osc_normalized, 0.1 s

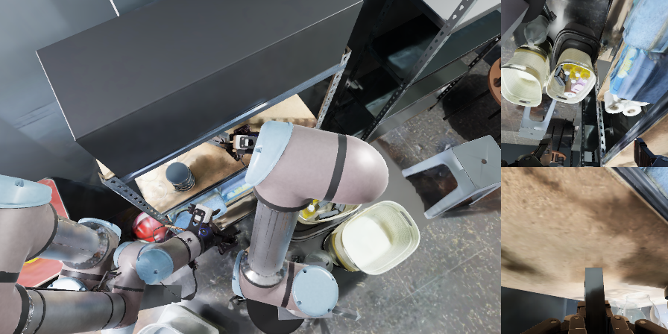R 497 -78 66, 33 79 -52, -92 39 0, 21. L 209 -87 92, 47 -56 -69, 77 64 0, 88. Camera 14 -145 1057, 36 -2 -93, -5 -100 0

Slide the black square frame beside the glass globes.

[0.029, 0.025, 0.001, -0.001, -0.001, 0.037, 1.00, 0.000, 0.000, 0.000, 0.000, 0.000, 0.000, -1.00]
